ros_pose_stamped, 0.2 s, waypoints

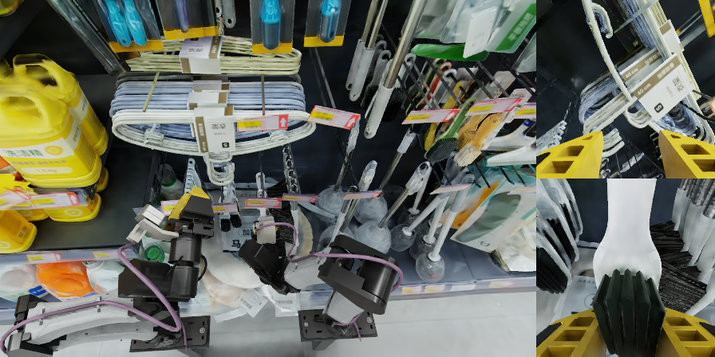R 264 -45 354, 90 2 -43, 6 -99 8, 29. L 181 107 705, 98 -6 19, -19 -57 80, 43. Camera -161 -26 1245, 57 -3 -82, -6 -100 0
right_pose: {position: {x: 0.2638, y: -0.0449, z: 0.3535}, orientation: {x: 0.845, y: 0.046, z: 0.533, w: 0.019}}
right_gripper: {position: 0.0292}
left_pose: {position: {x: 0.1812, y: 0.1075, z: 0.7048}, orientation: {x: 0.573, y: 0.273, z: 0.675, w: 0.376}}
left_gripper: {position: 0.0430}

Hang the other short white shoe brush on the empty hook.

right_pose: {position: {x: 0.2667, y: -0.0455, z: 0.3535}, orientation: {x: 0.845, y: 0.038, z: 0.534, w: 0.021}}
right_gripper: {position: 0.0000}
left_gripper: {position: 0.0434}
